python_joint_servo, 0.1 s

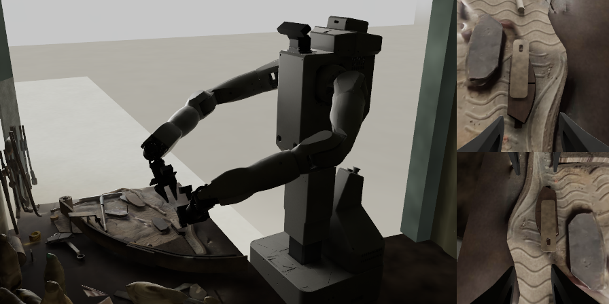R joints -70 -23 85 58 -41 -20 60, 707 46 85, -9 69 -72, 99 0 -12, 33. L joints 69 42 -89 -60 39 0 64, 708 194 57, -1 -69 -72, -100 1 1, 49. Torso joints -466. Base. Camera 1309 1591 876, -45 -82 -34, -88 48 0
right.servo_j([-1.223, -0.409, 1.492, 1.018, -0.708, -0.342, 1.041])
right.gripper.move(0.033)
left.servo_j([1.211, 0.739, -1.550, -1.045, 0.687, 0.000, 1.124])
left.gripper.move(0.049)
torso.move(-0.466)
base.move(0.000, 0.000, 0.000)

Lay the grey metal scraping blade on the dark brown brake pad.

right.gripper.move(0.034)
left.servo_j([1.203, 0.754, -1.500, -1.053, 0.669, 0.008, 1.139])
left.gripper.move(0.050)
